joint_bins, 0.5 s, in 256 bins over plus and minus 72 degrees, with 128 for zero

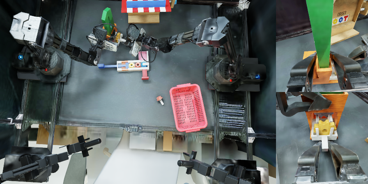R joints -15 32 22 8 -28 -5, 158 84 27, 28 84 -46, 95 -32 0, 14. L joints -4 13 51 -85 -69 28, 182 151 92, 90 -30 -30, -32 -95 -1, 28. Camera -311 -21 1048, 18 1 -98, 6 -100 0

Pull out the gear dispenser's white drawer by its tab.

128 125 133 128 126 128 11 128 128 128 128 128 128 64
